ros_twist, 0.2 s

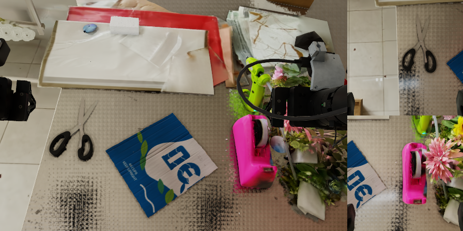R 280 -279 316, 48 0 -88, 0 -100 -1, 98. L 291 271 292, 49 0 -87, -3 -100 -1, 95. Camera 10 -3 714, 53 -9 -84, -1 -100 9

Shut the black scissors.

right_twist: {linear: {x: 0.000, y: 0.000, z: 0.000}, angular: {x: 0.00, y: 0.00, z: 0.00}}
right_gripper: {position: 0.098}
left_twist: {linear: {x: 0.054, y: -0.033, z: -0.106}, angular: {x: -0.02, y: -0.03, z: -0.07}}
left_gripper: {position: 0.091}
